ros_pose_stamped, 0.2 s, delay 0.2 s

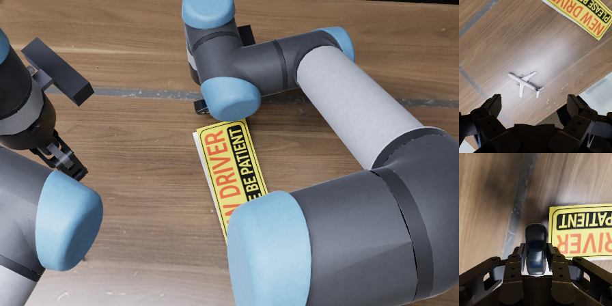R 542 40 69, -1 0 -100, -97 -24 1, 27. L 329 248 307, 2 -2 -100, -66 -75 0, 85. Camera 37 2 1025, 38 1 -92, 1 -100 0
right_pose: {position: {x: 0.5419, y: 0.0404, z: 0.0686}, orientation: {x: 0.786, y: -0.618, z: -0.003, w: 0.003}}
right_gripper: {position: 0.0273}
left_pose: {position: {x: 0.3289, y: 0.2476, z: 0.3067}, orientation: {x: 0.936, y: -0.352, z: 0.013, w: 0.004}}
left_gripper: {position: 0.0849}

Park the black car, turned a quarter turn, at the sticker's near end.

right_pose: {position: {x: 0.5432, y: 0.0401, z: 0.0722}, orientation: {x: 0.786, y: -0.618, z: -0.001, w: 0.000}}
right_gripper: {position: 0.0001}
left_pose: {position: {x: 0.3289, y: 0.2477, z: 0.3065}, orientation: {x: 0.936, y: -0.352, z: 0.013, w: 0.004}}
